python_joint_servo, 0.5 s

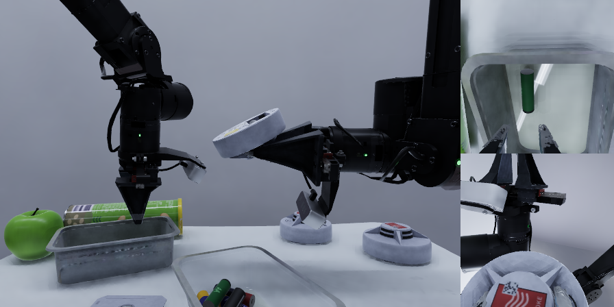R joints 13 125 43 88 -72 173, 344 -58 175, 9 100 3, -98 9 -19, 44. L joints -27 126 93 -50 -11 45, 405 130 75, 15 10 -98, -93 -32 -18, 20. Camera -46 -30 183, 100 3 -4, 3 -100 -2
right.servo_j([0.233, 2.177, 0.753, 1.536, -1.262, 3.011])
right.gripper.move(0.044)
left.servo_j([-0.477, 2.193, 1.623, -0.873, -0.184, 0.778])
left.gripper.move(0.020)

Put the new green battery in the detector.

right.gripper.move(0.000)
left.servo_j([-0.461, 2.264, 1.592, -0.765, -0.185, 0.789])
